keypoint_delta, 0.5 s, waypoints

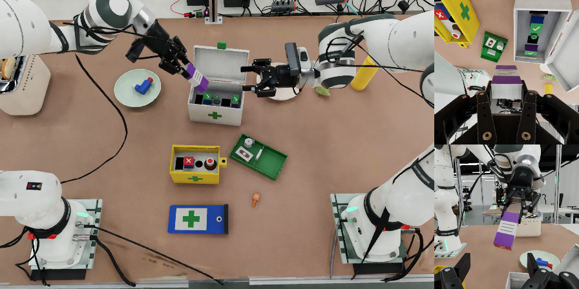R 81 791 628, -100 4 -4, -4 4 100, 78. L -97 767 645, 63 73 -25, 19 17 97, 45. Camera 1070, 0 90 44, 100 0 0

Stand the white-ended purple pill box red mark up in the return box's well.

R491497514496494502501486511 L467542482556411492576429569
